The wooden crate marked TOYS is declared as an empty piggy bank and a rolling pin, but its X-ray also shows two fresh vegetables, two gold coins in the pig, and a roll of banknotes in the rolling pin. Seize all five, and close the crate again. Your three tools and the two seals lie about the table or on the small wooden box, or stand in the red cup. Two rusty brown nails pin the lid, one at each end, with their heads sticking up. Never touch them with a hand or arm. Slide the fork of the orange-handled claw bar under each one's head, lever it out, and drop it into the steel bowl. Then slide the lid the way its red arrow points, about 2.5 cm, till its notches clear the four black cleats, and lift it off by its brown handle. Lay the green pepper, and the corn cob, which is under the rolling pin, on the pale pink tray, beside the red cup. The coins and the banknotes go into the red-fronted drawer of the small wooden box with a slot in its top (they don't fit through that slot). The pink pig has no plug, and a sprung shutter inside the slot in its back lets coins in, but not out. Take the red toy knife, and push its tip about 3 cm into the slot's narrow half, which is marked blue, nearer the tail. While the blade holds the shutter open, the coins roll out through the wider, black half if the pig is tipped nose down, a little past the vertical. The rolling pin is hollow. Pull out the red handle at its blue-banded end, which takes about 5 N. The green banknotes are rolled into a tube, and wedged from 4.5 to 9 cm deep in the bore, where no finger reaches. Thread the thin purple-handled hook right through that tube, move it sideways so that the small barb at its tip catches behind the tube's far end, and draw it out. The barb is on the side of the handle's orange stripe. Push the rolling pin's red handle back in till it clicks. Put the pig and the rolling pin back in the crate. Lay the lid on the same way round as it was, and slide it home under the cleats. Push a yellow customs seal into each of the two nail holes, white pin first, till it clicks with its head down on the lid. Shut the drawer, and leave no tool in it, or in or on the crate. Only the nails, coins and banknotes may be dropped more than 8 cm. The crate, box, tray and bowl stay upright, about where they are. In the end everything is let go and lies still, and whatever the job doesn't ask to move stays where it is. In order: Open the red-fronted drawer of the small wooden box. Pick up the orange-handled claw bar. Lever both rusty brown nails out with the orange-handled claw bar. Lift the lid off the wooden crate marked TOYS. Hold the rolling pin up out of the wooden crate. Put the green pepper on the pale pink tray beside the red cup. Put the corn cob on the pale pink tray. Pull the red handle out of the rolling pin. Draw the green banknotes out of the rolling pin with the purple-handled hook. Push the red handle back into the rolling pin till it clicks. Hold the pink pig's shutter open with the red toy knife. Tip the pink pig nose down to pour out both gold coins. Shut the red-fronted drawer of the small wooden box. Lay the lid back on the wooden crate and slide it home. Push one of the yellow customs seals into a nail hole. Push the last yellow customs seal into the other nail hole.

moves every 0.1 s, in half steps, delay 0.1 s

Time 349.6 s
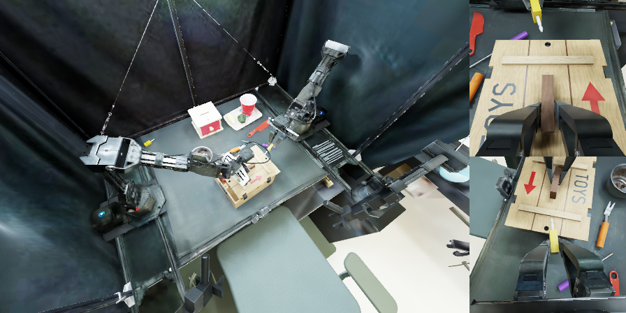C558 R542676365452571449427499568011 L519683342558571540445499583014

R492480483494500503490
R492482483495498505490 L498504502498498500490
R492482483494498503490 L497510506498496500490
R492482483494500503490 L499516504
R492482483494500503490 L499518504
R492480483495500505490 L496528503
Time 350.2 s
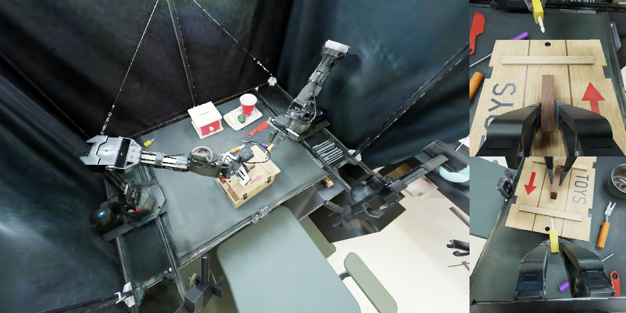C558 R542675365452571449427499568011 L519683343558571540444500583014

R492482485 L496534501
R492482483 L492540499501500506490
R494482483494498503490 L492540499501500506490
R493482481494498503490 L492534497501502506490
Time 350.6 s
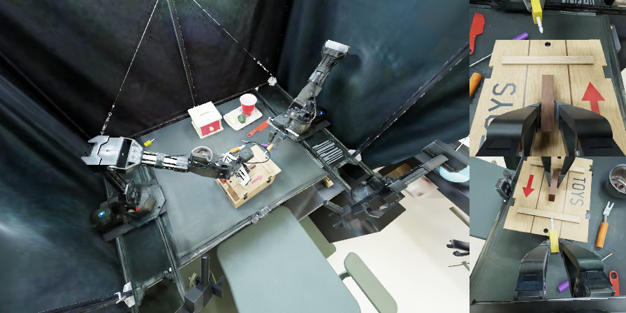C558 R542675365451571449427499569011 L520684343559570540443501582014

R494482483494498503490 L492532497499502508490
R494482483 L492526499499500506490
R492482483 L492526499499500506490
R492482483 L492526499501500506490
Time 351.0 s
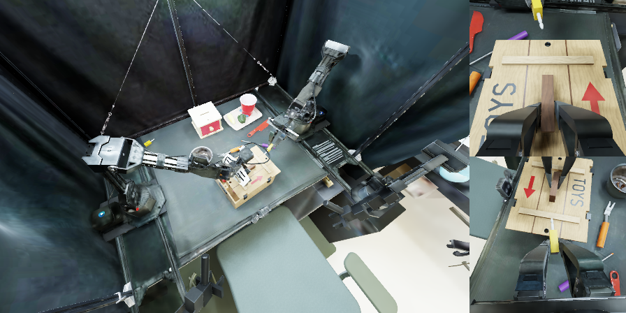C558 R542675365452571449427499568011 L519685343559570540443501582014

R492482483495498505490 L492526499501500506490
R492482483497498505490 L492526497499500506490
R492482483495498505490 L492526499499500506490
R492482483 L492526499499500506490
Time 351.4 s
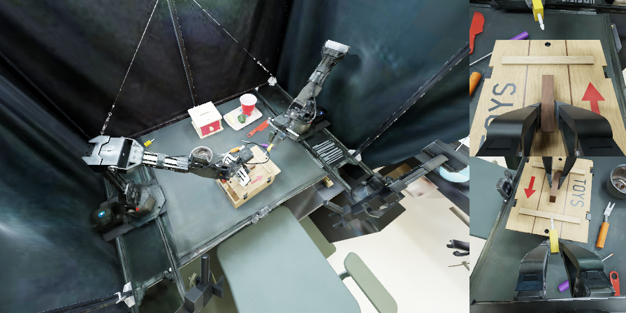C558 R542675365451571449427499568011 L519685343559570540443501582014

R494482483 L492526499499500506490
R494484485 L492524497499500506490
R494484485 L492526497499500508490
R492482483 L492526497501500508490
R494484485 L492526499501502506490
R494484485 L494524499501502506490
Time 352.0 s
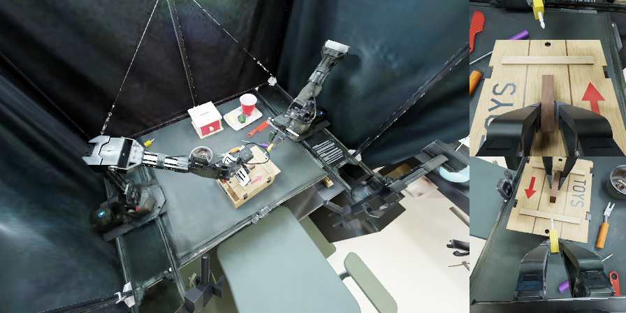C558 R542675365451571449427499568011 L519685343559570540443500582014

R494484485 L494524499499500506490
R494484485 L492524497499500506490
R494484485 L492524499499500506490
R494484485 L492524499501500506490
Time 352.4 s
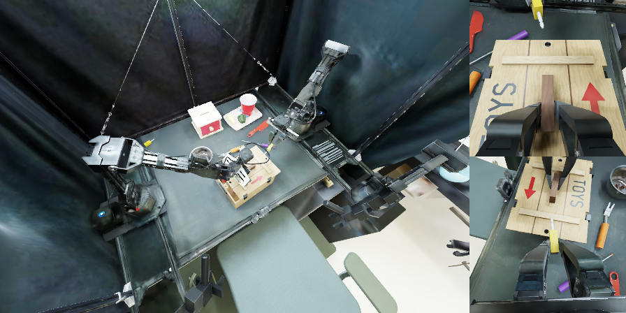C558 R542675365451571449427499568011 L519685343559570540443501582014

R492484485 L492524499501500506490
R494484485 L492524499501500506490
R494484485 L492524499499500506490
R494484485 L492524499499500506490
